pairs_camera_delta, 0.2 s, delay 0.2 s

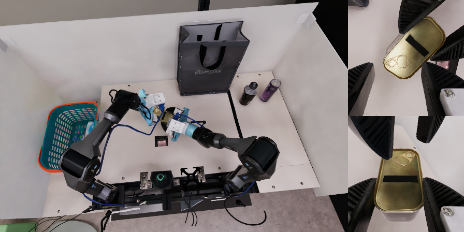R -38 4 919, -71 -35 61, 37 -92 -10, 53. L -91 -24 895, 32 16 93, 27 93 -25, 60. Camera 958, -1 -46 -89

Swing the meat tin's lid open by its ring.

R: position x=-1 y=+0 z=-1 rotation rx=+0.1 ry=-0.2 rz=-0.1 grip=-41 | L: position x=+1 y=-2 z=+8 rotation rx=-0.4 ry=+0.3 rz=-0.8 grip=-1
